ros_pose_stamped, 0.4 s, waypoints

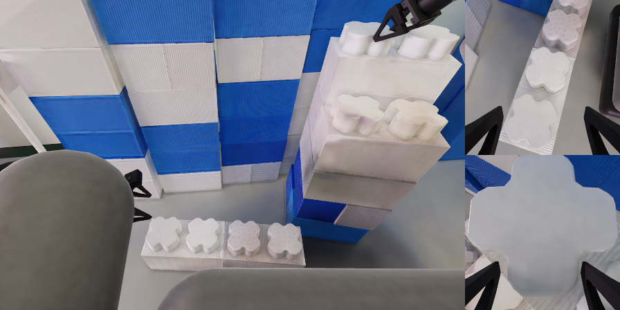R 706 -334 804, 48 34 -81, 58 -81 1, 73. L 430 318 415, 17 -70 -70, -97 -25 2, 75. Base. Camera 63 62 1013, 70 0 -72, 1 -100 0
right_pose: {position: {x: 0.7059, y: -0.3342, z: 0.8038}, orientation: {x: -0.905, y: -0.293, z: -0.296, w: 0.090}}
right_gripper: {position: 0.0732}
left_pose: {position: {x: 0.4298, y: 0.3176, z: 0.4151}, orientation: {x: 0.731, y: -0.560, z: 0.304, w: 0.244}}
left_gripper: {position: 0.0752}
base: {forward: 0.0000, left: 0.0000, turn_left: 0.000}

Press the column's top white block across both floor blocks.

right_pose: {position: {x: 0.7072, y: -0.3335, z: 0.7969}, orientation: {x: -0.906, y: -0.291, z: -0.294, w: 0.091}}
right_gripper: {position: 0.0736}
left_pose: {position: {x: 0.4356, y: 0.3472, z: 0.4280}, orientation: {x: 0.718, y: -0.571, z: 0.308, w: 0.251}}
left_gripper: {position: 0.0764}
